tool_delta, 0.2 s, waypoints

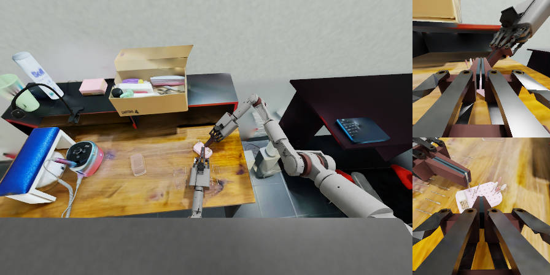R 10 731 470, -63 71 -31, -44 -1 90, 0. L -11 710 423, 7 5 100, 100 -1 -7, 2. Base. Head 0 55. Camera 774, 1 82 58, 100 -1 0

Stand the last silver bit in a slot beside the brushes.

R498498502500499500500 L498501500500500500498 B500500500 E500499
